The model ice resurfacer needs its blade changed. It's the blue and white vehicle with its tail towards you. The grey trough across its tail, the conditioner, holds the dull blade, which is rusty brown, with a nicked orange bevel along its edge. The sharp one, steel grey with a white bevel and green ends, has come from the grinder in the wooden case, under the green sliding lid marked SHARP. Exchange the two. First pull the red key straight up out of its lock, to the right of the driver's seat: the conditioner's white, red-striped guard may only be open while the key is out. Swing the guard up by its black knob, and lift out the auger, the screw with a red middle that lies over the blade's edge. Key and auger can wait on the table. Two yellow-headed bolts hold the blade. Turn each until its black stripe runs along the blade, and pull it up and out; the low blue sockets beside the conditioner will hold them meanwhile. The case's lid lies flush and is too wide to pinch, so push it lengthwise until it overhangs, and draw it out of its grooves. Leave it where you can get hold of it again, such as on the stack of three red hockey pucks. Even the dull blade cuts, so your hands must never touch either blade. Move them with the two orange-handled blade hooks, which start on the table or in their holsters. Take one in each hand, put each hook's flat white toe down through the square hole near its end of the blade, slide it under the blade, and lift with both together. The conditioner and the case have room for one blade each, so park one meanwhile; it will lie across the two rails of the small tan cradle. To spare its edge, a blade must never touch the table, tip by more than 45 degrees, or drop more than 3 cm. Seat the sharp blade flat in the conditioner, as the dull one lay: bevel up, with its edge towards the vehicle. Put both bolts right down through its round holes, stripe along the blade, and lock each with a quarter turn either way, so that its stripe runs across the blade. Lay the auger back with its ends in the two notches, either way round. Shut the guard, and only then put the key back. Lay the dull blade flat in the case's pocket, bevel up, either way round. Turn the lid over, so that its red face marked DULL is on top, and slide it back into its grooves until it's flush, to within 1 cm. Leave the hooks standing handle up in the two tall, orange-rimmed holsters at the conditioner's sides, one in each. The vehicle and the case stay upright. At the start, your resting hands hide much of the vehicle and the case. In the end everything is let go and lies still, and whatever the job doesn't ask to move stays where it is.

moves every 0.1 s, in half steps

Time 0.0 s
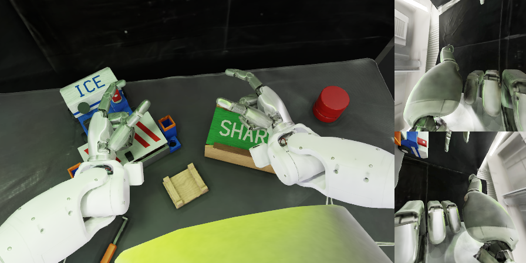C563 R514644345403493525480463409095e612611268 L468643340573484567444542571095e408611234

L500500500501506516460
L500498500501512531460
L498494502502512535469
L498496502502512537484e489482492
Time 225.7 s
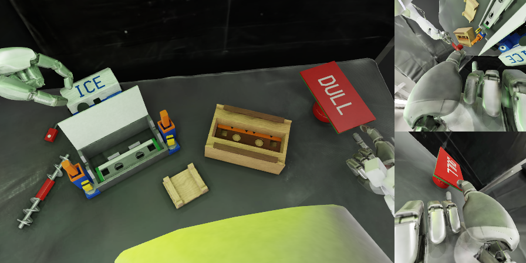C563 R602675335465505594497400504032e620633211 L435628332565574485494525597031e404601235

R510502504
hold
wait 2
R496502510
R492502521
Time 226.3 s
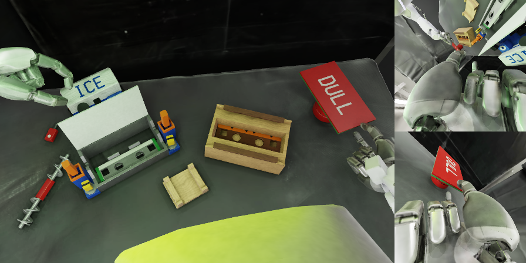C563 R602675337465505594497400504032e620633212 L435628332565574485494525597031e404601235

R491500527
R493500519
R493500519
R492502523
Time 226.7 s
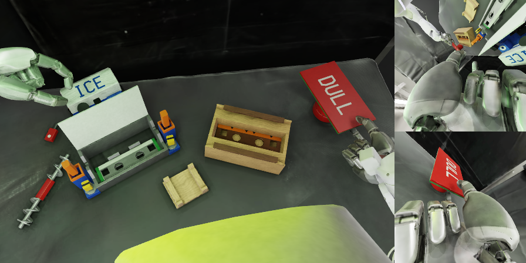C563 R600675341465505594497400504032e619635216 L435628332565574485494525597031e404601235

R495500515e505494519
R496500510e508492513
R498500512
R498500510
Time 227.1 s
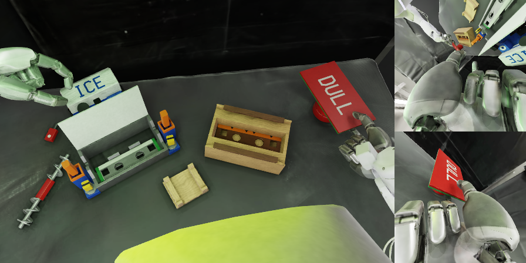C563 R599675345465505594497400504032e620634220 L435628332565574485494525597031e404601235

R501500504
R502502500500500500467
R500502500500500500467
R500500500500500500495
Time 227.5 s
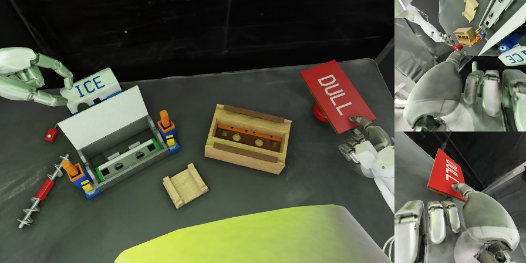C563 R599675345465505594497400504006e620634220 L435628332565574485494525597031e404601235

hold
hold
hold
R500496500
R500492500
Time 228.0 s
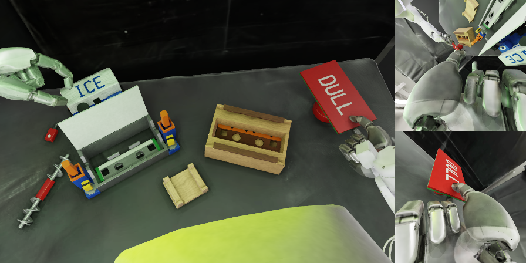C563 R599675345465505594497400504006e620634220 L435628332565574485494525597031e404601235

R500486500
R500480500
R500474502
R498472502
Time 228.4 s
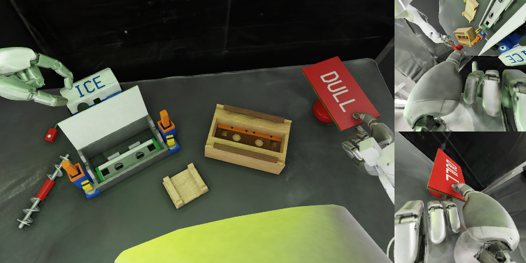C563 R599670345465505594497400504006e622632220 L435628332565574485494525597031e404601235

R500480498504486503497e530468501
R503490496507472507497e542452503
R507496495507468507497
R505496495509466508497
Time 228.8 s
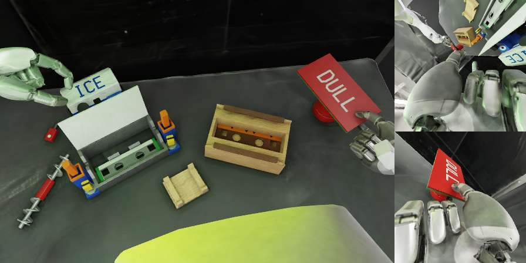C563 R599668344447498585502400499006e628625222 L435628332565574485494525597031e404601235

R505494495509468508497
R503494494507468505497e524460526
R503494496507468505497e523458534
R507492497509468508497
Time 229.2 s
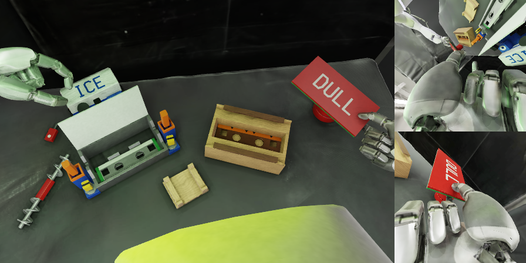C563 R599667343428490568508400495006e631618227 L435628332565574485494525597031e404601235

R505494497509468508497
R505494497509468508497
R502494500505482505497e503484529
R502496502
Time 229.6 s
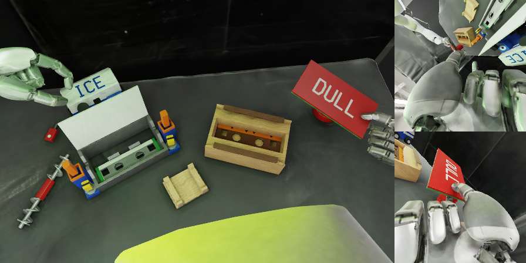C563 R600666342417484554514401492006e631617233 L435628332565574485494525597031e404601235

R502498500
hold
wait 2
R496500499500498500497e502496502
R485502495498492498497e504488511
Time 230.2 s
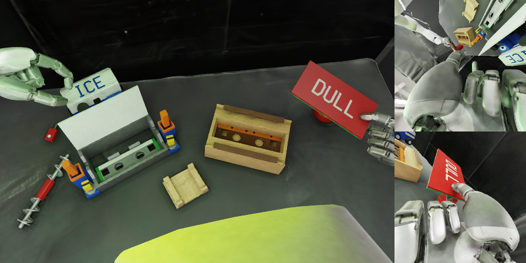C563 R599666342416485553513401493006e632615233 L435628332565574485494525597031e404601235

R477504490499488496497e509476518
R479506482497484493497e513464520
R486508475495482493497e513456520
R499510469493484493497e513454516
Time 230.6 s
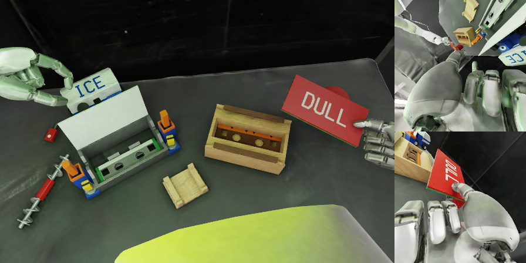C563 R595668338411489544510401497006e634609237 L435628332565574485494525597031e404601235

R516512466493490491497e514454511
R526510468493494491497e513458504
R525506472495496495497e510466502
R517502483498498498497e506480501
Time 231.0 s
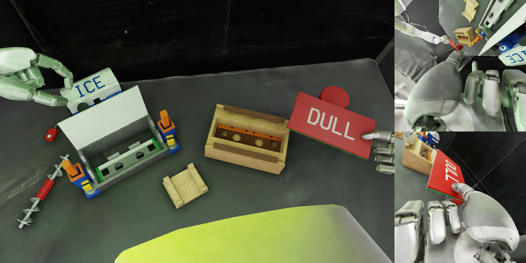C563 R600671331408497539504400502006e636600238 L435628332565574485494525597031e404601235

R507500495e502494500
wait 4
Re500500500
R494502499500498500497e499498504
R489504496498496500497e499496506
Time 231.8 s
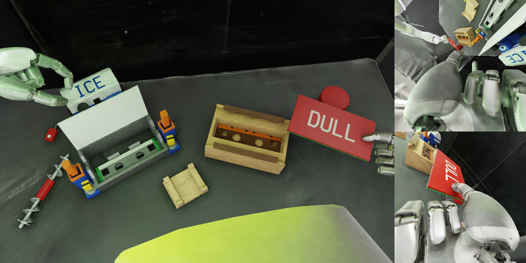C563 R600671330408498538504400503006e636600239 L435628332565574485494525597031e404601235

R486502498500496500497e499494508
R483504495500494500497e498492510
R483502493500494498497e498490510
R483504491500494498497e498488510
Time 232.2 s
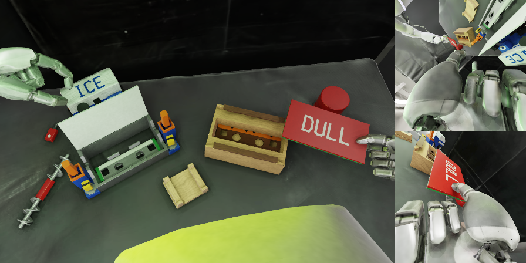C563 R597672329406499534503400503006e636598241 L435628332565574485494525597031e404601235

R485504491500494498497e498488514
R488502490500494498497e498486514
R494502489500494498497e498484512
R496504487500494498497e498484512
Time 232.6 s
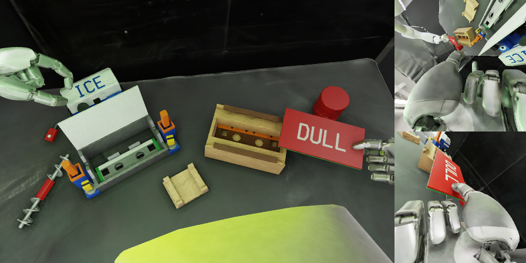C563 R594674325404501529500400504006e636594244 L435628332565574485494525597031e404601235

R500502488501496496497e498482510
R504500487499496496497e501480506
R508500487e501482506
R510502488501498496497e499484504
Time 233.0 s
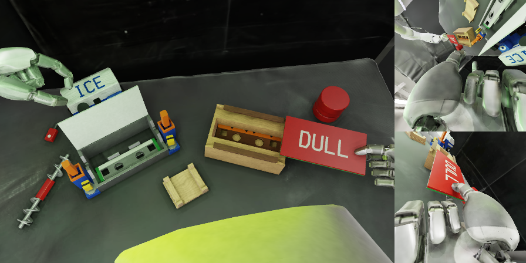C563 R596675322404504527497400505006e636591245 L435628332565574485494525597031e404601235

R510500488e502484502
R512500488500500498497e502486500
R512500490e502488500
R510498491500500498497e500488500
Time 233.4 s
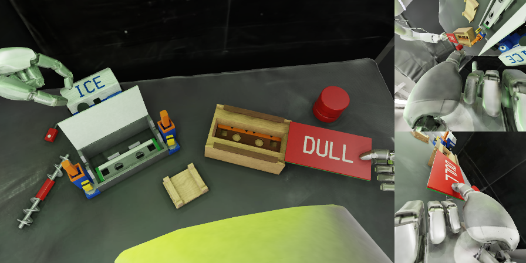C563 R599676319404506526495400505006e636588245 L435628332565574485494525597031e404601235

R507498495e500490498
R504498499e500496498
Re500498498
hold
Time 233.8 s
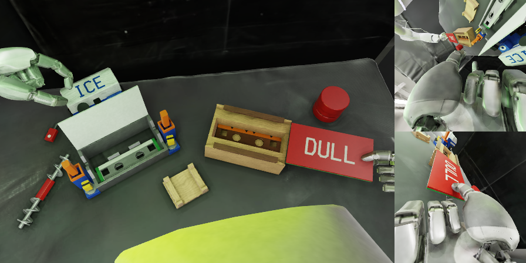C563 R599676319404507526495400505006e636587245 L435628332565574485494525597031e404601235

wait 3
R498502500
R496504499498502502497
R494504501
R494504501
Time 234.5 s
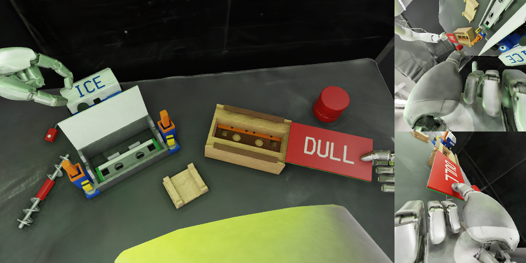C563 R599676319404506527495400506006e636587246 L435628332565574485494525597031e404601235

R494504501
R494504501498500502497
R496506499
R498506500
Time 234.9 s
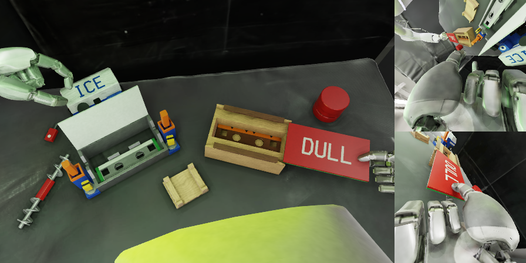C563 R598677319404505527496400507006e635588247 L435628332565574485494525597031e404601235

R498506502
R498506502
R498506502
R498506502
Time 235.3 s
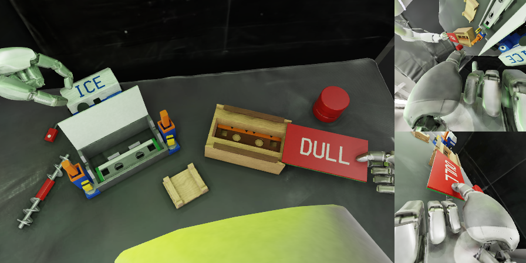C563 R597678319404505527496400507006e635588248 L435628332565574485494525597031e404601235

R500504500
R498502500
R496502501
R493502503
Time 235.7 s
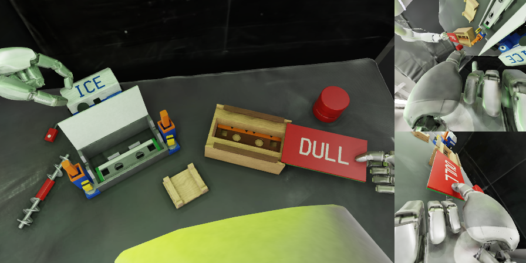C563 R597679319404505527496400507006e634588249 L435628332565574485494525597031e404601235

R491500503
R492500501
R494500501e496492510
R494502501e496492511
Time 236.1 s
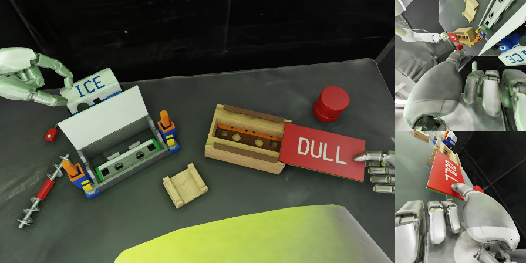C563 R595679320404506527496400507006e634588250 L435628332565574485494525597031e404601235

R491500503
R491500503
R491500503
R492500501
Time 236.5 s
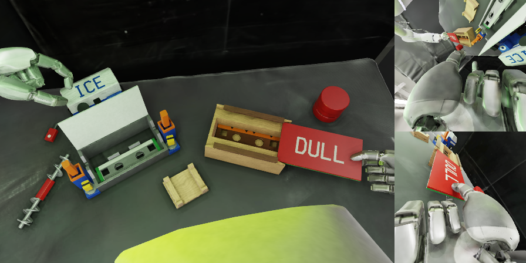C563 R594679320404506527496400507006e633587250 L435628332565574485494525597031e404601235

R492500501
R491500503
R491500503
R494500501
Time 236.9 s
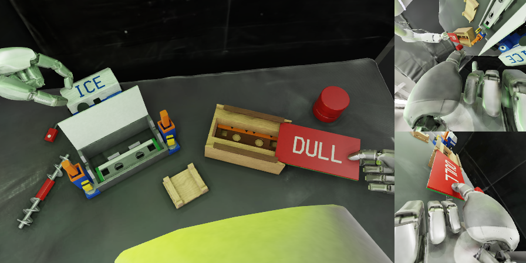C563 R593679320404506527496400507006e633587251 L435628332565574485494525597031e404601235

R494500501
R496500501
hold
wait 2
R487500504
